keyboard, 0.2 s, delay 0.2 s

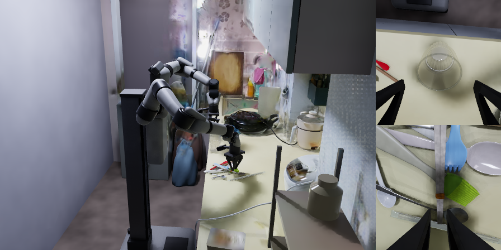R 246 841 1635, 0 100 0, 70 0 71, 20. L 154 716 1950, 0 100 -1, 3 1 100, 89. Base. Camera 882, 0 34 94, 100 0 0

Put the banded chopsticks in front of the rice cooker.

R> d1 f3 x1
